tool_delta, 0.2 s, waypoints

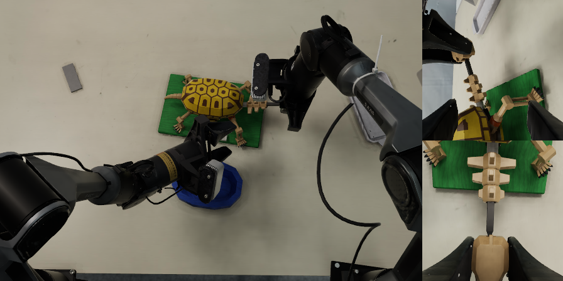R 140 771 348, -10 99 4, 14 -2 99, 30. L 20 772 268, 77 39 51, -12 87 -48, 59. Camera 865, -1 94 33, 100 1 0

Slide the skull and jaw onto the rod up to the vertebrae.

R505500503501499499490 L500500500500500500501
